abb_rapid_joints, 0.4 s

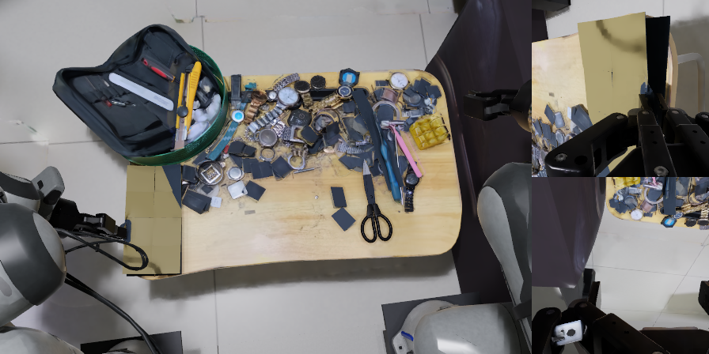R joints -3 -64 -6 -160 -3 126 -7, 354 -353 417, 50 -1 -86, -3 100 -3, 88. L joints -1 12 23 -154 -45 123 72, 283 307 43, -19 -65 -74, 8 74 -67, 9. Camera 71 33 1222, 24 -3 -97, -13 -99 0
T_ROB_R: MoveAbsJ [-3.2,-63.5,-6.0,-159.7,-2.9,126.3,-7.0], vmax, fine, tool0;
T_ROB_R: g_MoveTo 87.6;
T_ROB_L: MoveAbsJ [-0.8,11.7,22.8,-153.6,-45.0,123.3,72.0], vmax, fine, tool0;
T_ROB_L: g_MoveTo 8.5;

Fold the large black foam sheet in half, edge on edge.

T_ROB_L: MoveAbsJ [0.5,15.2,22.5,-151.7,-46.6,121.8,75.0], vmax, fine, tool0;
T_ROB_L: g_MoveTo 0.0;
